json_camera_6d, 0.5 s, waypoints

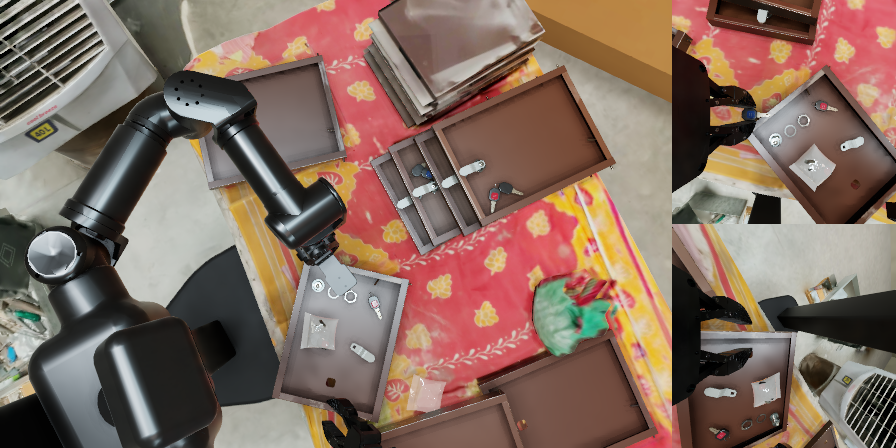R -11 430 1143, -48 -20 85, 22 -97 -10, 44. L -28 66 1175, 13 20 97, -79 61 -2, 24. Camera 1229, 0 -9 -100
{"right": {"position": [-0.011, 0.430, 1.143], "rotation": [-0.848, -0.144, -0.510, 0.225, -0.969, -0.100], "gripper": 0.044}, "left": {"position": [-0.028, 0.066, 1.175], "rotation": [0.602, 0.763, -0.235, -0.789, 0.614, -0.024], "gripper": 0.024}}

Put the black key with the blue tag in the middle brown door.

{"right": {"position": [-0.011, 0.430, 1.143], "rotation": [-0.848, -0.144, -0.509, 0.225, -0.969, -0.099], "gripper": 0.045}, "left": {"position": [0.040, 0.194, 1.171], "rotation": [0.795, 0.510, -0.328, -0.558, 0.827, -0.065], "gripper": 0.000}}
